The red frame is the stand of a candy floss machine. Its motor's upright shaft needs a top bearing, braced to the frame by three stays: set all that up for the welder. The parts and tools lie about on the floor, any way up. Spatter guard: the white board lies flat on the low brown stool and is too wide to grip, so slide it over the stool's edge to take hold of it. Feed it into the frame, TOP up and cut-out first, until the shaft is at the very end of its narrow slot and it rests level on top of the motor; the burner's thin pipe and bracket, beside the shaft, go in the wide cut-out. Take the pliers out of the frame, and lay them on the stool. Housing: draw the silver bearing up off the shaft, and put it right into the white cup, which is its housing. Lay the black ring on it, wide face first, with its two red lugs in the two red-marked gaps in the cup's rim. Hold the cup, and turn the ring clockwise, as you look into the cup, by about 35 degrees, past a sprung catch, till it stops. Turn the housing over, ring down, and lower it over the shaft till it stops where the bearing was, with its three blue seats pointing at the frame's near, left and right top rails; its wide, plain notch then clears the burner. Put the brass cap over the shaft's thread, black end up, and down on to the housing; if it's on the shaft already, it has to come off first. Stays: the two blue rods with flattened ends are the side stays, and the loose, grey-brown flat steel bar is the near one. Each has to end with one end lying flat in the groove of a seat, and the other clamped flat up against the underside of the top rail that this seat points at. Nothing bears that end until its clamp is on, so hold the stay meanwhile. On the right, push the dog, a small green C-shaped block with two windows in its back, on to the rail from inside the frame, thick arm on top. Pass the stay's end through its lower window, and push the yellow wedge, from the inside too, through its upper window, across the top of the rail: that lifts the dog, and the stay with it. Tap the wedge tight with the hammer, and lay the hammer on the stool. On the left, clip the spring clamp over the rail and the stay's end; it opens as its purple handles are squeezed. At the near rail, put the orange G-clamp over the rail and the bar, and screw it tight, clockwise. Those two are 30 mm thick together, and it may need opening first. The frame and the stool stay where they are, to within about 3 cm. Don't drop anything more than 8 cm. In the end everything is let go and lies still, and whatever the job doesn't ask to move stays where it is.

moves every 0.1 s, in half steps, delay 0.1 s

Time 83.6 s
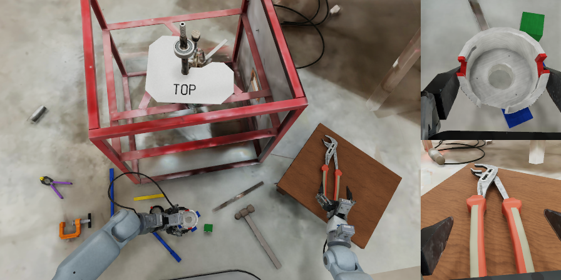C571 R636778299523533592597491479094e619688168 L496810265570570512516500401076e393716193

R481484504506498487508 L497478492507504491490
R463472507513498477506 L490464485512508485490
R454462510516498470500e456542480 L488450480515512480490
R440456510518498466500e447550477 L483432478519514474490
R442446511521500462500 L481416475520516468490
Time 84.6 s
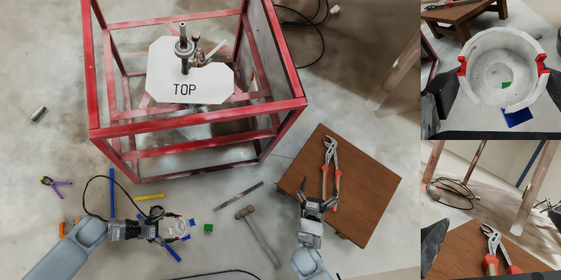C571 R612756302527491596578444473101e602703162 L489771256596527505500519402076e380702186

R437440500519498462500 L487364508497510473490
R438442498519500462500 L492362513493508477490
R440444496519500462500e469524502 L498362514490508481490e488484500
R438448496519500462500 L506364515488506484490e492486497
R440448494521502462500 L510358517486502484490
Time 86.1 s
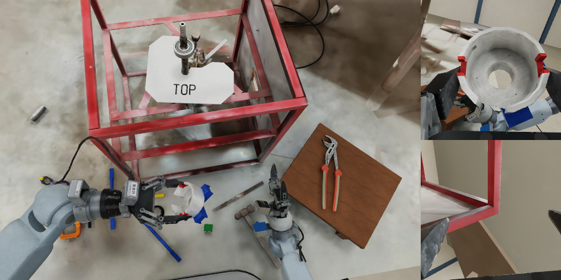C571 R561716297481430569500430429101e589718171 L501668268600498507506471405076e369685194

R454470498522500473500 L555400499489488511490
R462476499517500476500 L548422500492488513490
R464478499515500478500 L544444506492486515490e500468591
R466478498515500480500 L542452505496488516490e496444594
R466478498515500480500 L537470509498488518490
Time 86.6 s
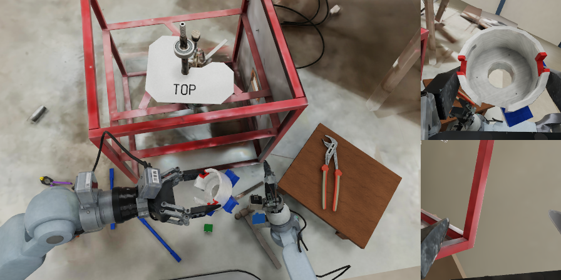C571 R551710296465426558486443419101e591719175 L512649270598509519521459411076e372686212

R466478500515500480500 L537478511497488520490
R460474499517500478500 L534492515497486524490e510416592
R456472498519500474500 L532502520498484528490e513394588
R446466497524498469500 L524524535499482536490
R440462498527498465500 L521536543499482540490
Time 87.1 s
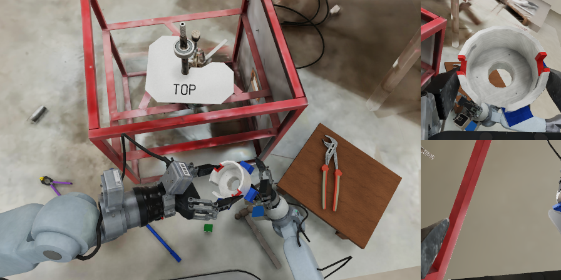C571 R539705295447428546475462411101e594719180 L521647274589532532544462419076e375666237

R436458498529500461500 L502566561502478545490e537400569
R434456496531500460500 L489588569504476545490e536410551
R442458497526498469500e502506518 L473600567503480541490
R452460500521498477500e488512515 L466596560504484533490
R461464507512502487500 L458590559503486527490
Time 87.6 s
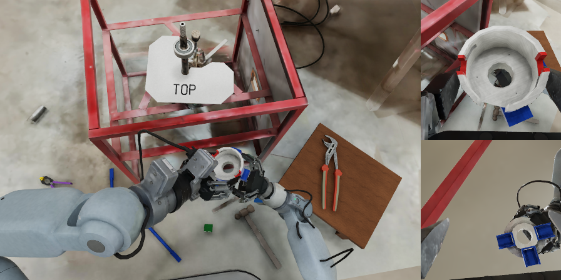C571 R524697294426439530469491405101e599718186 L520665287567559546566481427076e384648253

R464466510507502493500 L457588551501490524490e500484498
R477482503 L462572544502492518490e495476493
R492492499e480512499 L465554538502492514490
Re474514495 L476536527501494510490
L483524520501496508490e498472498
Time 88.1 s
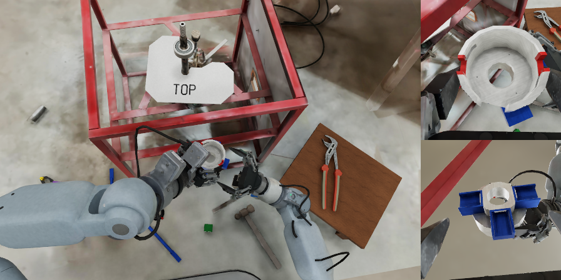C571 R517692295422443527468499405101e597721187 L511684298550569552574497433076e384646253

L490512513e499472496
L493500511
L497496510
L497496508
L497498508
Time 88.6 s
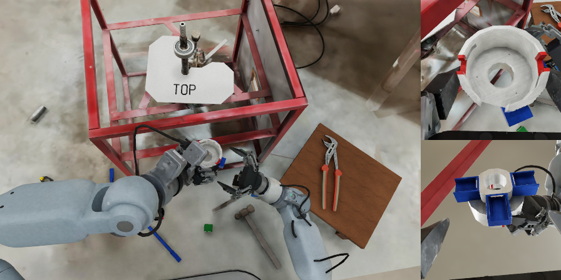C571 R517692295423443527467499405101e595722187 L509688300547571553575499434076e384643252

L497498508
L497498508
L497498508
L497498508
L499498506
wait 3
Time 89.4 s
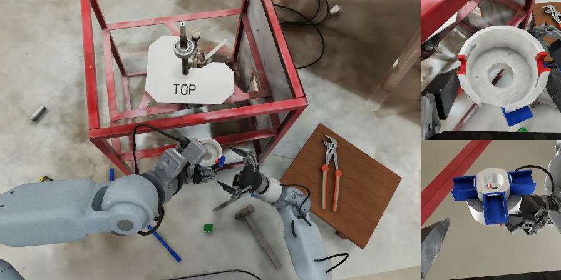C571 R517692295423443527467499405101e595722187 L509688301547570553575499434076e384643252

hold
R485488506
R470474512
R464466512
R464468512502500500500
R468474510
R473476507e481512508
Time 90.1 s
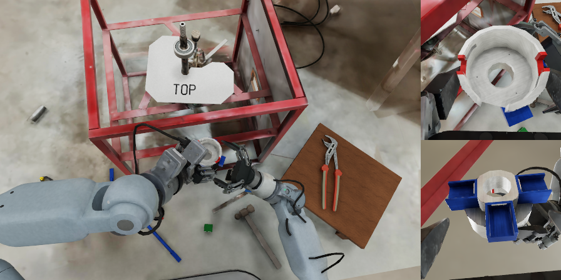C571 R510686299422443528467499406101e593724190 L509688301547570553575499434076e384643252

R475480505e483510506
R479480505
R488488502
R494494499
hold
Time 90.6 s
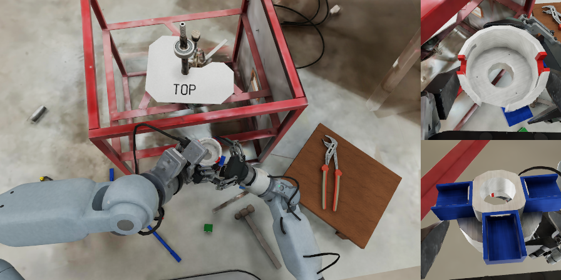C571 R506682300422443527467500406101e590725192 L509688301547570553575499434076e384643252

hold
R498500500498500500460
R498500500498500500460
R498500498500500500460
R500502500500500500460
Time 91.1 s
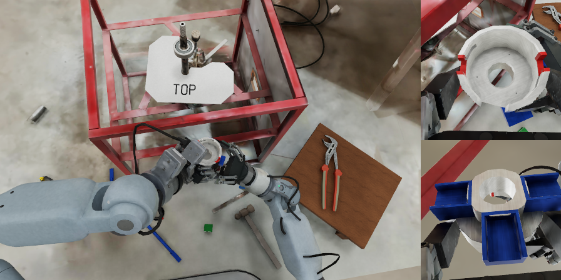C571 R506682300422443528467499406076e590725192 L509688301547570553575500434076e384643252

R500502500500500500460
R498502498500500500460
R498502498
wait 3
L500500498500500500516
L498500498500500500516
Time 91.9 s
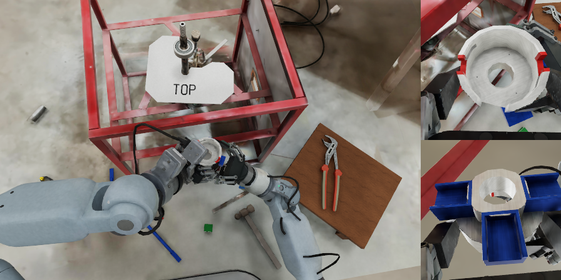C571 R506682300422443528467499406076e590725192 L509688301547570553575500434076e383642252

L493490493500500500514e492464485
R504498502 L488484486500500500505e487452478
R504496502 L479472477
R502496500 L474466466
R502496500 L472460466
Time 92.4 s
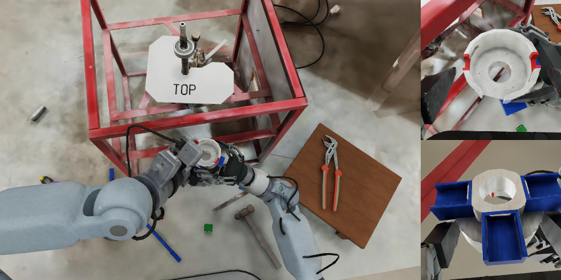C571 R505683300422444528467499406076e590725192 L506683298547570554576499435091e381635248

R502496500 L472458468e472456448
R502496500 L484476480e485464464
R502496500 L493492493
R502496500 L497506496
L499506496
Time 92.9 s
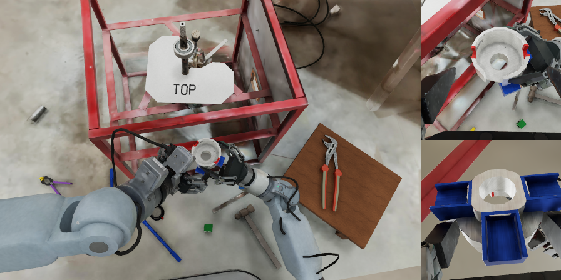C571 R505683300422444528467499406076e590725192 L502676294547570554576500435091e377629240

L499506496
L499504494
L499504494
L499504496
L499504496
L499504496
L499504496
L499504496
L501504496
L500504498
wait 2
L500492516498496500500
L500480532496490499500
L497464572496480501500
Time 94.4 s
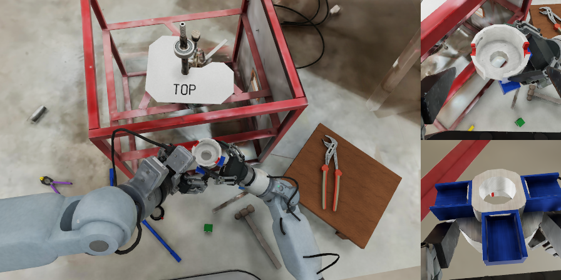C571 R506682300422443528467499406076e590725192 L502676294546571554577499436091e378628241

L495454598496474501500e544442532
L494462626498468502500e553448541
L488474642500462502500
L485496645498464502500
L481506645500468500500
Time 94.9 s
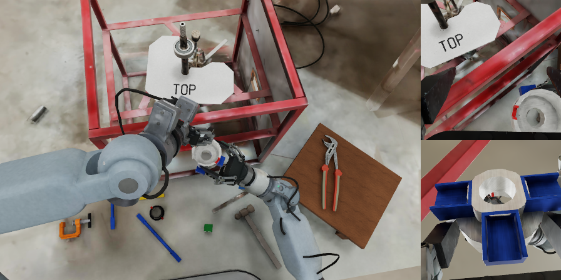C571 R506682300422443528467499406076e590725192 L501669321530573561590499457091e390619252

L473522644500470500500
L470532639502472500500
L464536637502478498500e537542545
L463540632502482498500e533546541
L460542626502484498500
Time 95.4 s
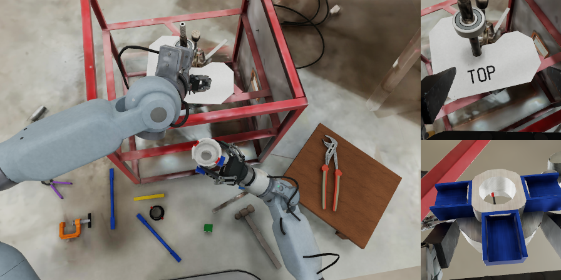C571 R506682300422443528467499406076e590725192 L495673353517571568597500476091e401622262

L463540618502486500500
L473540585500490500500
L489536555
L498528530
L499520522e514488504
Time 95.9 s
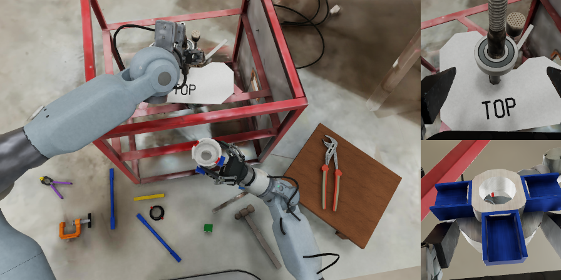C571 R506682300422443528467499406076e590725192 L489682377511570571599500485091e408629269

L498512512e510484501
L495500507
L498498504
hold
hold
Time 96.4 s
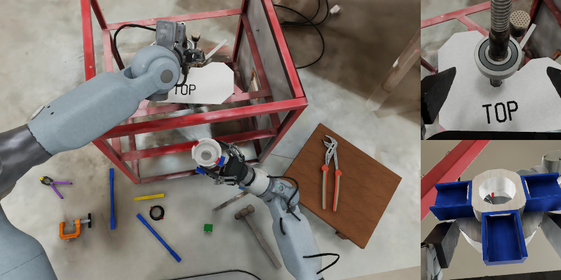C571 R506682300422443528467499406076e590725192 L488685379511570570599500485091e410628270

L502514514
L503526525
L499528522
L497524520
L500520518e516492504
L500520514e516488504
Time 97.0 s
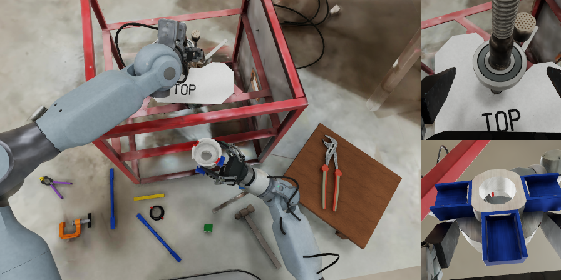C571 R506682300422443528467499406076e590725192 L489689384511570571599499485091e412630271

L496512514
L498506514
L500508512
L503514510
L501516510
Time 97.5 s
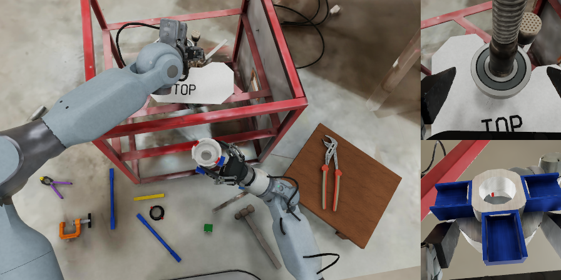C571 R506682300422443528467499406076e590725192 L489692387511570571599500485091e415629272

L501510506e510488501
L499504504e506484499
L498498504
L498498502
hold
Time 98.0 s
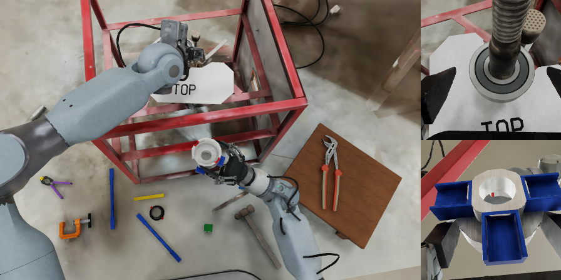C571 R506682300422443528467499406076e590725192 L489694388511570570599500485091e416628273

hold
L500498500502500500460
L500498500502500500460
L500500500500500500460
L498500500500500500460
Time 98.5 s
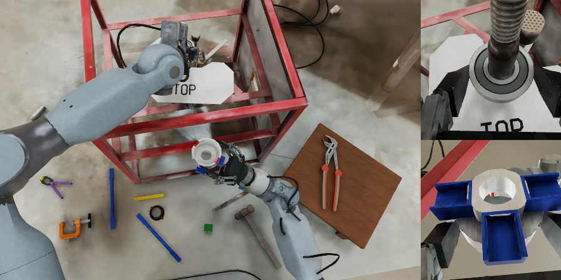C571 R506682300422443528467499406076e590725192 L490694388511570571599500485062e416628273

L500500500500500500460
L500500502500500500460
L498492502
L498486502
L500482502
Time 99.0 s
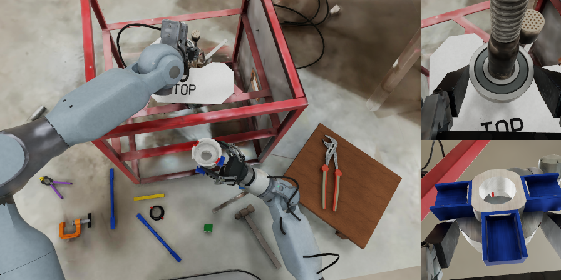C571 R506682300422443528467499406076e590725192 L490694388511570571599500485062e416628273

L499476504
L499474504
L499472506
L499472506e507476495
L499468506e507472495
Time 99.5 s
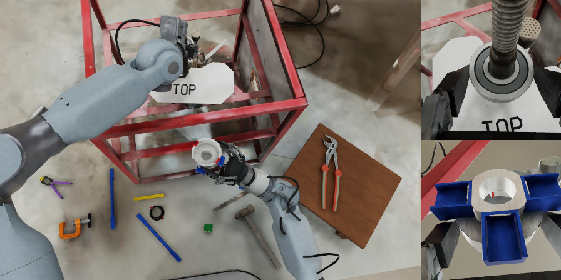C571 R506682300422443528467499406076e590725192 L489691388511570570599500485062e416626272

L499462506
L499462504
L499458504
L501454504
L499442504
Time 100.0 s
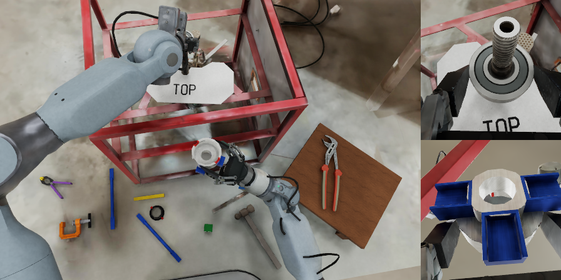C571 R506682300422443528467499406076e590725192 L489683388511570570599500485062e418621271

L501434504
L499426504
L499426504e512460487
L501428504e514460488
L499428506
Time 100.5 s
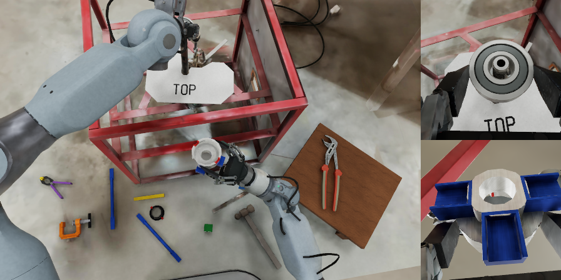C571 R506682300422443528467499406076e590725192 L489671388511571570599500485062e419615269

L497454506
L497478506
L500494502
L500494502
L500494502
L500494502
L500496502
L500494502
L500496502
L500496502
L502496502
L502496502
L500496502
L500496500
L500496500
L500496500
L500496500
L500496502
L500496502
hold
L504492486500502500490
L508488473502504500490
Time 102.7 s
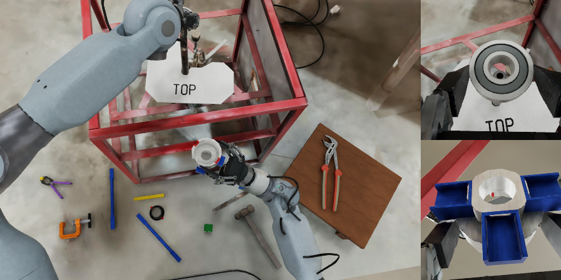C571 R506682300422443528467499406076e590725192 L489662388511570571599500485062e420610267

L513484445502508498490
L518484426502512498490
L518488408502516500490
L520496394500518500490
L518508373500520500490
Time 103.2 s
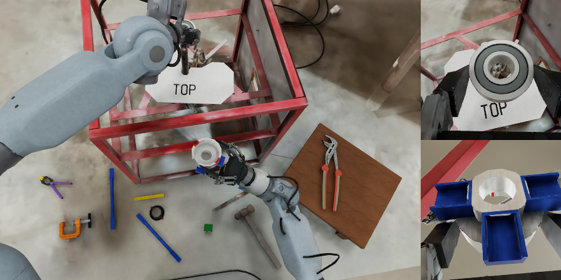C571 R506682300422443528467499406076e590725192 L492658372517569570597499477062e409607260

L518512361500522500490
L519520351498524502490
L519520353498524502490
L517522353500524502490
L515524355500524502490
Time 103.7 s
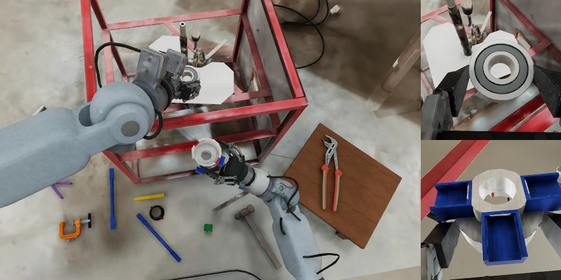C571 R506682300422443528467499406076e590725192 L495662338530569565591499460062e392607246

L513526354498524502490
L513526354498524502490
L512526360500522502490
L511526366500520502490
L509520398500516502490
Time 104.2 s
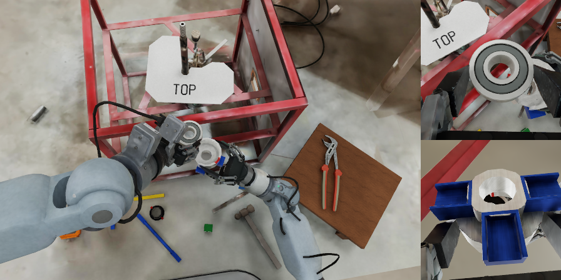C571 R506682300422443528467499406076e590725192 L497668303541571558582499443062e380610233

L506514426500512502490e481512475
L502510454500508500490
L502508468500506500490
L502504484
L501502492e501490492
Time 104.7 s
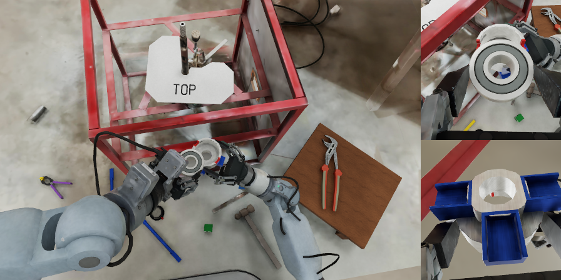C571 R506682300422443528467499406076e590725192 L498670289545571555578499437062e376612227

Le501490494
hold
hold
hold
L512506516
L526508530
